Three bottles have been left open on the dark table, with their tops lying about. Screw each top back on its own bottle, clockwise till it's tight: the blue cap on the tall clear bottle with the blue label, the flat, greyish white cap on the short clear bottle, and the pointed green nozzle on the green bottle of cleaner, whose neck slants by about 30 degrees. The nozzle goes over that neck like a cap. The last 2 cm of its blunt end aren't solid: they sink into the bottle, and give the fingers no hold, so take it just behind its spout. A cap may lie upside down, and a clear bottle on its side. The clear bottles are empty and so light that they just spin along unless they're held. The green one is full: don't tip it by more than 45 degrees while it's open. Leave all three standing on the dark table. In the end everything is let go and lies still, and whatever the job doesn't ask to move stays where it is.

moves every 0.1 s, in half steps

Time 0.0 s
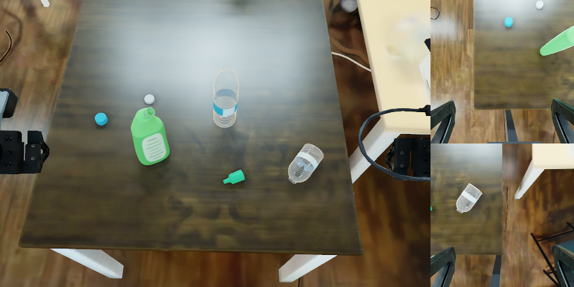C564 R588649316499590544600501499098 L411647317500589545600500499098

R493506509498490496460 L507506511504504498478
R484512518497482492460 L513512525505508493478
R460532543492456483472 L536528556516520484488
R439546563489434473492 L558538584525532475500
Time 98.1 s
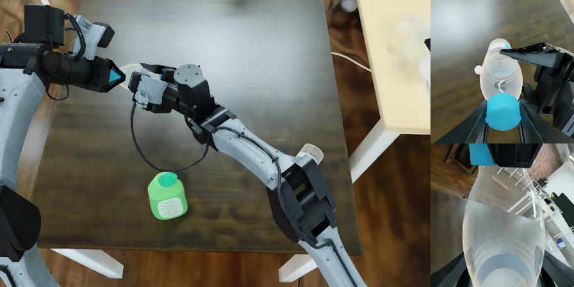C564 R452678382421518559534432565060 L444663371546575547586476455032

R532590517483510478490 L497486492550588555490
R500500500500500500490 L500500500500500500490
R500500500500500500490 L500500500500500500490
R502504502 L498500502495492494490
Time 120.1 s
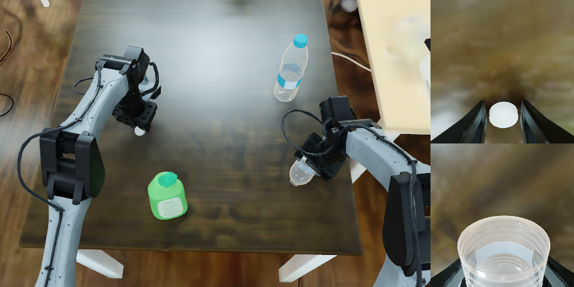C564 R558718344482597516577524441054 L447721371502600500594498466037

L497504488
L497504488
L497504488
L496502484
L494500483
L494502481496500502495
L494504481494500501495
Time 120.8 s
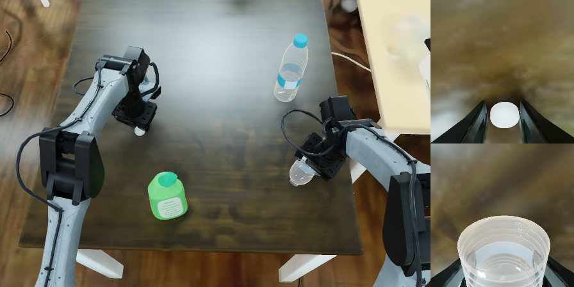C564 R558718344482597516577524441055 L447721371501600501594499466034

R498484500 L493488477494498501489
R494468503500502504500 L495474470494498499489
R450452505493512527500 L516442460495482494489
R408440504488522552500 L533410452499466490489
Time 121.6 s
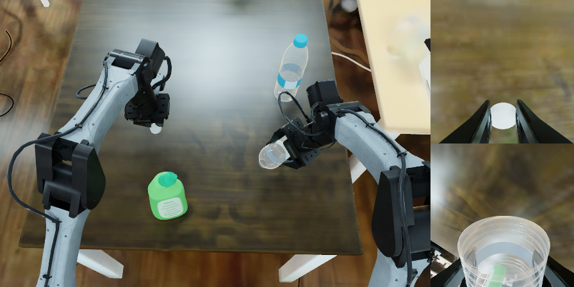C564 R536708347448585509553540426054 L460707366509599505600491497027

R316456488397532588500 L614362435491388455500
R325452485386528577500 L607368430483386454500
R369458480400520557500 L602368424476388450500
R407466474414514542500 L600366419472390449500
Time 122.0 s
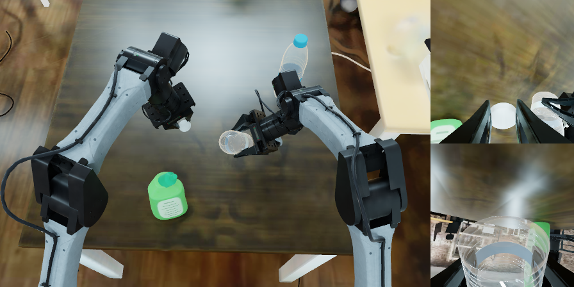C564 R508704350419557484530516406054 L481689357527596510581472552027

R453474471440510525500 L589378416468400451500
R477478478460508517500 L582392419467408453500
R490484483475506511500 L558434443474434465500
R493488489483504508500 L540468465481454476500
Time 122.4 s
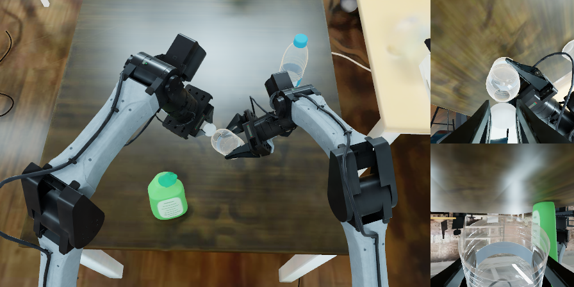C564 R504703348415549478526503404055 L493678347538592511552469580027

R495490489487502508500 L518482484488474485500
R497492490489502507500 L507478489495484490500
R497492490489500507500 L499474492499492492500
R495492490489500507500 L497474490501496494500
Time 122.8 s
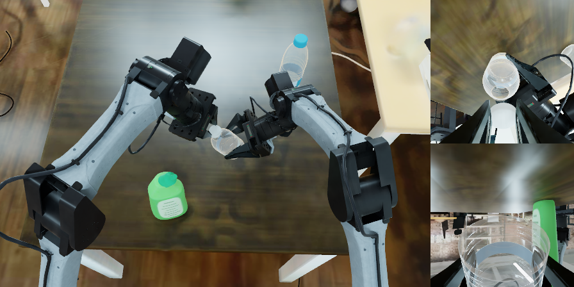C564 R504702348415548478526501403055 L496679346541591511542471586027

R495494489489500507500 L495474490501498494500
R495494490490500505500 L495476489501498494500
R497496490490500505500 L493474489
R497496492490500505500 L492474487
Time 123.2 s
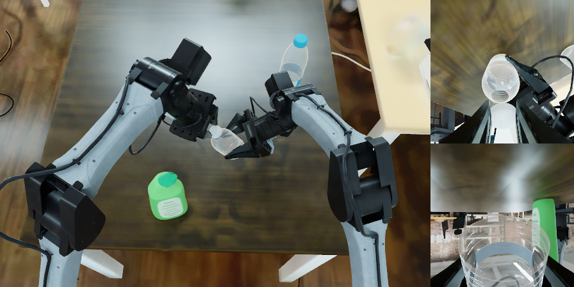C564 R504702348415548478526501403055 L496680347541591511541471586027

R497496492490502505500 L495470489
R495496492491500507500 L494468487
R497498492490500505500 L494468487
R497498492493500507500 L494468487
R495498492491500507500 L494468487
R495498492491500507500 L492468487
R495498492490500505500 L492468487
R495498492490500505500 L492468487
R495498492492500505500 L494468487
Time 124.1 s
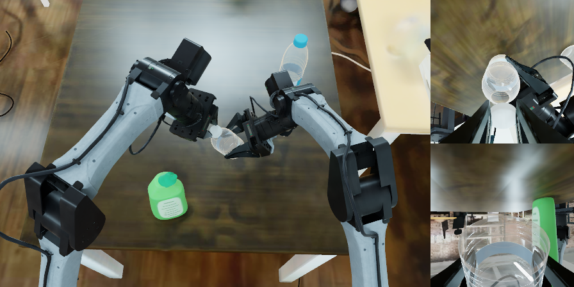C564 R504701348415548478526500403055 L496680347541591511541471587027

R497500492490502505500 L494468487
R497500492490502505500 L495470489
R497502492490502505500 L495472489
R497502492492500505500 L495472489
R497502490492500505500 L495472489
R497502490490500505500 L495472489
R497500490490500505500 L495472489
R497500490490500505500 L495472490
R497500490490500505500 L495472490
R497502490490500505500 L495472490
R497500492490500505500 L485470490500498500500
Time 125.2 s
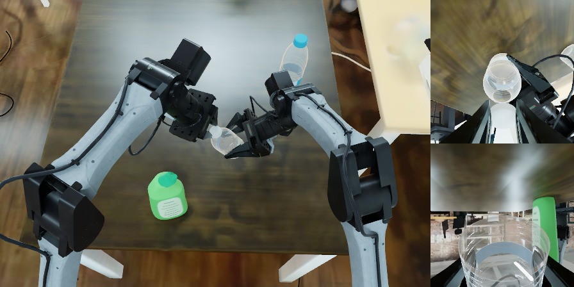C564 R504701348415547477526500403055 L496679346541590511541471587027

R499502492492502505500 L475468491498496504500
R499502492492500505500 L451496497492490519500
R497502492492500505500 L430524508488484534500
R497502492492500505500 L419582517481480544500
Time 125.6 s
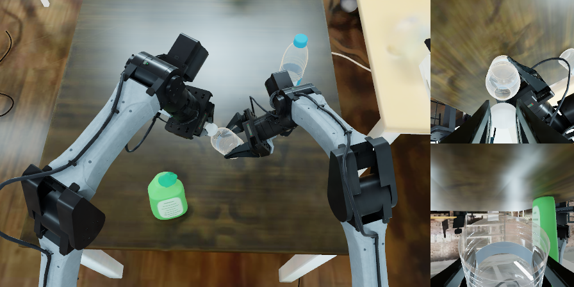C564 R504701348415547477526500403055 L493678347536593511540474588027

R497502492492500505500 L418634521475478551500
R499502492492500505500 L425660514475482551500
R495496490493500507500 L433666511479484547500
R493488491495500507500 L444658504482488540500
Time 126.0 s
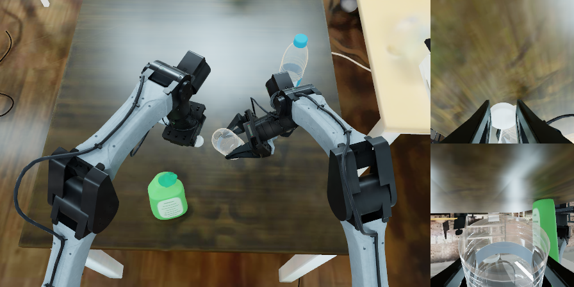C564 R505703348415547477525499403055 L484701349515599502536493593027

R495490490495500507500 L451636507490490533500
R495492490494500505500 L463596510496492523500
R495492490494500505500 L471570509500494516500
R495492490494500505500 L477552507501494512500
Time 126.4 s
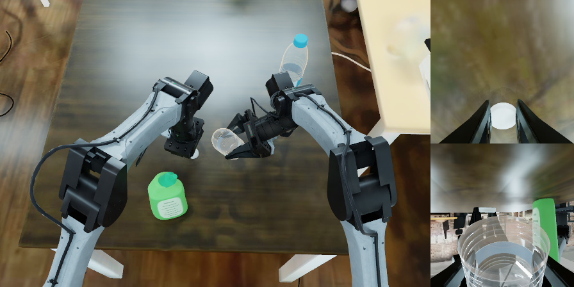C564 R504702348415547477525499403055 L481716350506600499534499594027

R495492490496500504500 L478544502499496510500
R495492490496500504500 L478536498497496508500
R495492490494500505500 L479532496497496508500
R495492490494500505500 L479524494495496509500
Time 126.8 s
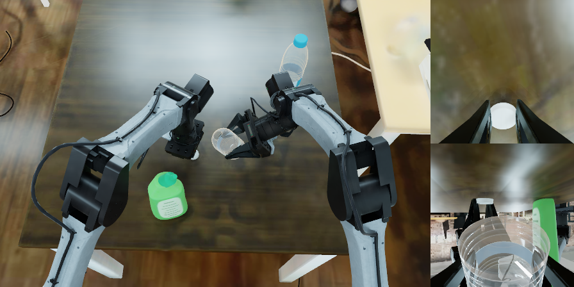C564 R504702348415547477525499403055 L481719351505600501534497594027

R495492490494500505500 L477520494495496509500
R495492490494500505500 L477518494495498509514
R495492490494500505500 L479516492495498509514
R495494490 L477516492495498509510
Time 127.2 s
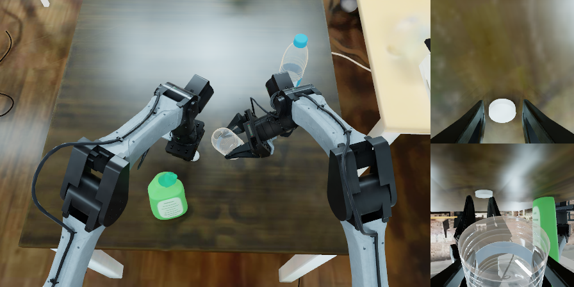C564 R504702348414546477525498403055 L482719351505600501534497594040

R497496492 L477516490495498509500
R497496494 L477516490493498509500
R498494496 L477514490493498509500
R498496496 L487508487493498509500
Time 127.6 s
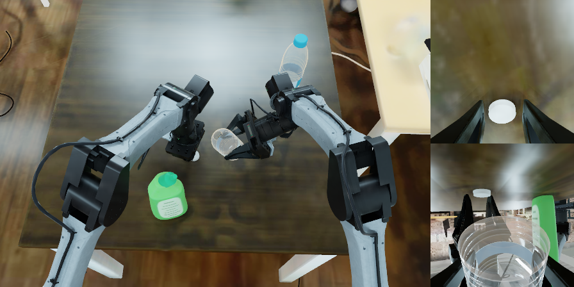C564 R504702347414545476525497403055 L482720351505600501534497594040

R498496496 L496504484495498509500
R500496496 L494506485495498509500
R500496496 L491508487495498509500
R498496496 L489508489495498509500
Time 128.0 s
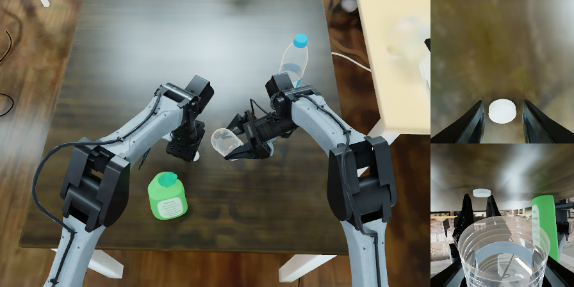C564 R504702347414545476525497403055 L482720351505600501533497594040

R498496496 L489506489495498509500
R500496496 L487506489495498509500
R500496496 L487506489495500509500
R500496496 L487506489495500509500
R500496496 L487506489495500509500
R498496496 L487506489495500509500
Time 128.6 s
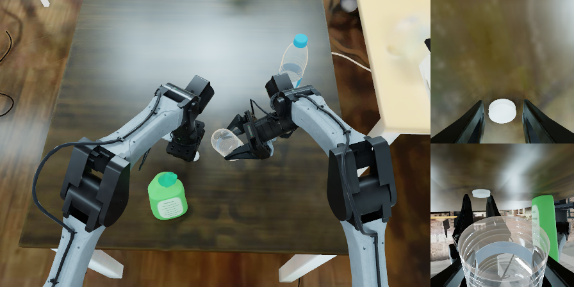C564 R504702347414545476525497403055 L482720351505600501532497595040

R498496498 L487506489495500509500
R498494500 L487506489495500509500
R498492500 L489506489495500509500
R498492500 L493504493495500507500
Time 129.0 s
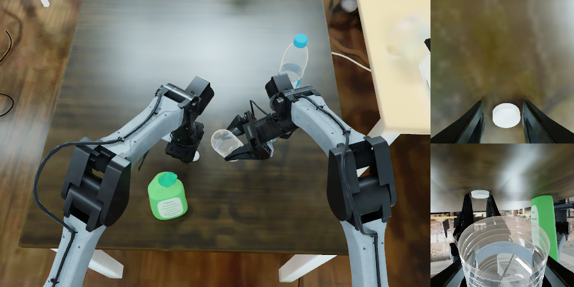C564 R504702347414545476525496403055 L481721350503600500532499595040

R498492500 L495502494
R500492500
R498492500 L498498496
R500494500 L498498496
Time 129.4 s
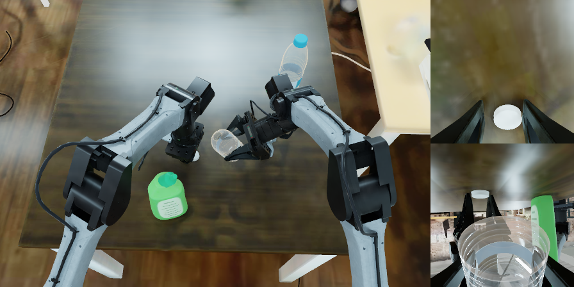C564 R504702347414545476525496403055 L480721350502600499532500595040

R498494500
R500492500
R500494500
R500494500
R500494500
R500492502
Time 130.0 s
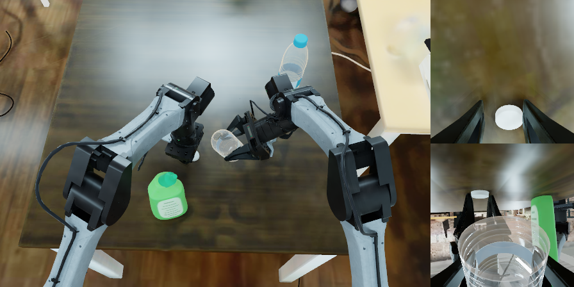C564 R504703347414545476525496403055 L480721350501600498532501595040

R500492502
R500492500
R500492500
R500492502
R500494502 L508498503502500498508
R500492502 L517496504502500500508
R498492502 L527498505500500500505
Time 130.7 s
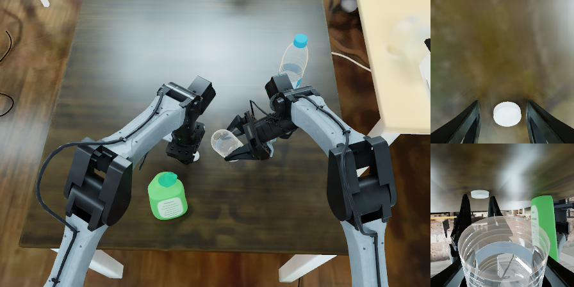C564 R504703347414545476525496403055 L482720351502600499532500595048

R500492502 L533504504
R500492500 L520512498
R500492502 L505516493
R500494502 L495512492
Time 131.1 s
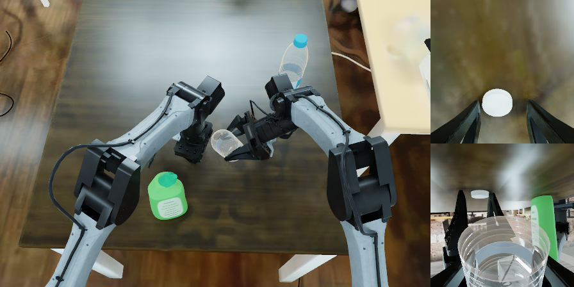C564 R504703347414545476525496403055 L486720351502600500533500594048

R500494502 L496508496
R498492502 L496506498
R500492502 L496506498
R500492502 L496506498
R500494502 L496506498
R498492502 L496506498
R500492502 L496506498
R500492502 L496506500
R500492502 L496506498
R500492502 L496506500
R500492502 L496506500
R500494500 L496504500
R500494502 L496504500
R500494500 L496504500
R500494502 L496504500
R500494500 L496504500
R500494502 L496504500
R500494502 L498504500
R500494500 L498504500
R500494502
R500494500
R500494500
R500494502
R500494502
R500494502 L496506498
R498494500 L494510497
R498494500 L494510497
R500494500 L494510497
R500494500 L494510497500500500495
R500494502 L494510497500500500495
R500494500 L493510495500500500489
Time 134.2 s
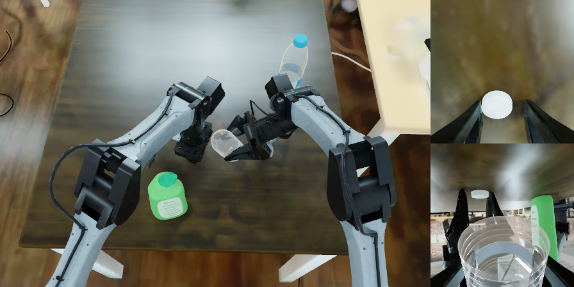C564 R504702347414545476525496403055 L486721351501600500533500595042

R500494502 L493510493498500500489
R500494502 L493510491498500500489
R500494500 L493510493498500500489
R500494502 L493510493498500500489
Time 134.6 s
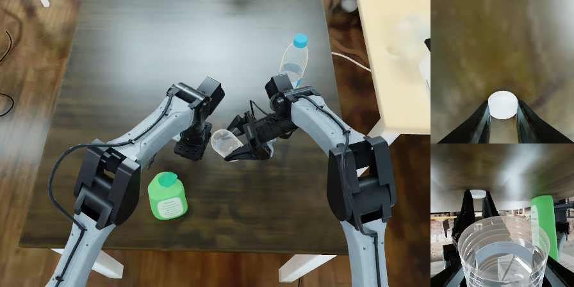C564 R504702347414545476525496403055 L485721351501600500533499595028

R500494502 L493510493498500500489
R500494502 L493510493498500500495
R500494502 L493510493498500500495
R500494500 L493510493498500500495
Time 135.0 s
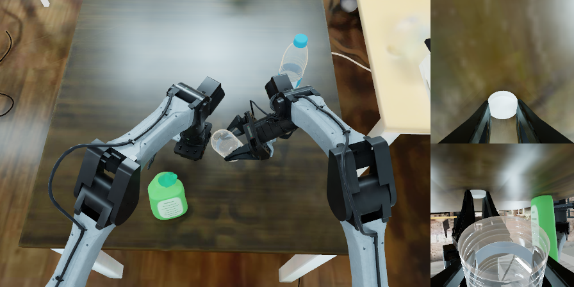C564 R504702347414545476525496403055 L485721351502600500533499595028

R500494500 L493510493498500500505
R500494500 L493510493
R500494500 L493510493
R500494502 L493510493
R500494502 L493510493
R500494500 L493510493
R500494500 L493510493
R500494500 L493510493
R500496500 L493510493
R500496500 L493510493
L493510493
L493510493
L493510493
L489496493
L483484494
L481444492498502496500
L479406490499502494500
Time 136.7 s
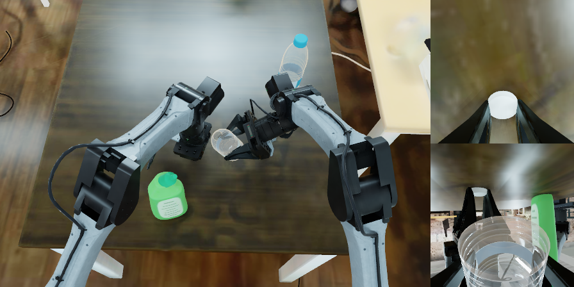C564 R504702347414545476525497403055 L484721350501600498532501595028

L498358478504504483500
L523318473511508473500
L547290467519512458500
L557286468522516447500
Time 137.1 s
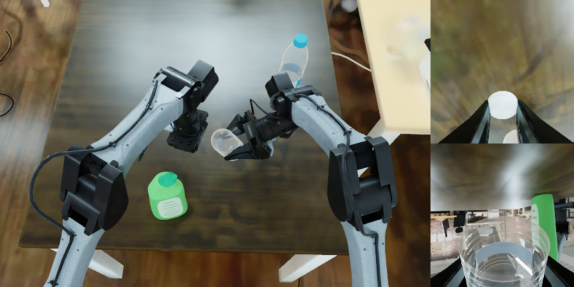C564 R504702347414545476525497403055 L485701349510599502533495594028

L563306469522522441500
L566328477523526439500
L559382485519524450500
L553420492518520460500
